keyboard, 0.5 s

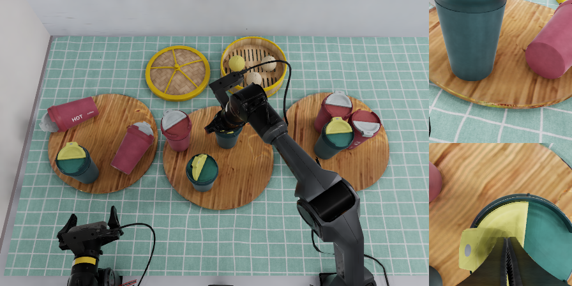R 18 808 410, -20 93 30, 85 1 53, 0. L -328 865 164, -14 40 91, 98 -7 18, 100. Camera 969, -1 92 39, 100 1 0

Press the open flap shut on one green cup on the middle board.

R> a1 r1 w1
